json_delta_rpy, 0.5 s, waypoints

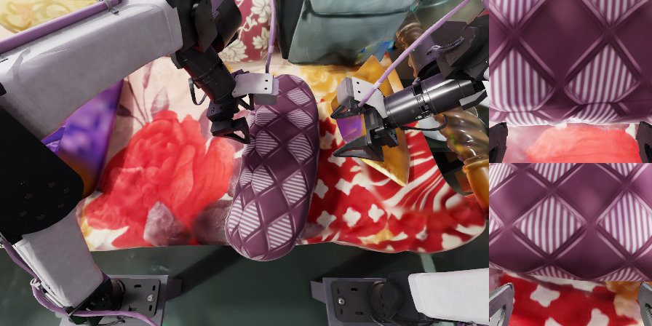R 307 -189 283, 7 65 -76, 99 -13 -2, 89. L 339 -2 277, -11 -49 -87, -99 10 7, 89. Camera 55 -3 648, 45 1 -90, 1 -100 -1

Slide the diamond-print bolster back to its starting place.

{"right": {"position": {"x": 0.4, "y": -3.1, "z": -51.0}, "rotation": {"roll": -1.8, "pitch": -0.6, "yaw": -0.6}}, "left": {"position": {"x": -1.0, "y": 32.8, "z": -52.5}, "rotation": {"roll": -13.1, "pitch": -0.8, "yaw": -2.3}}}
